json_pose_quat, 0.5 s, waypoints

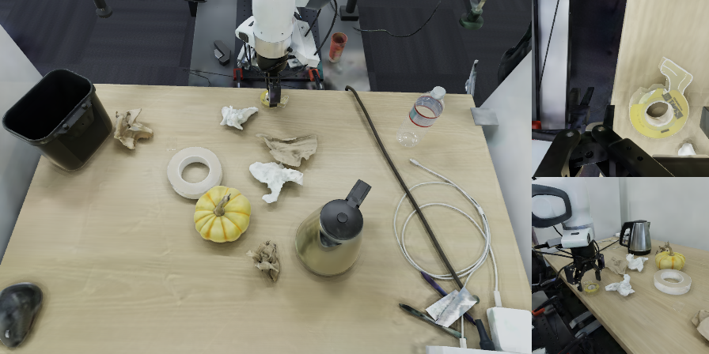R 300 -22 27, -1 1 -100, 99 12 0, 78. Camera 928 -44 766, -45 1 -89, 0 100 1
{"arm": {"position": [0.300, -0.022, 0.027], "rotation": [0.005, -0.662, -0.749, -0.002], "gripper": 0.078}}

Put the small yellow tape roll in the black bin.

{"arm": {"position": [0.304, -0.024, 0.011], "rotation": [0.002, -0.655, -0.755, -0.001], "gripper": 0.033}}
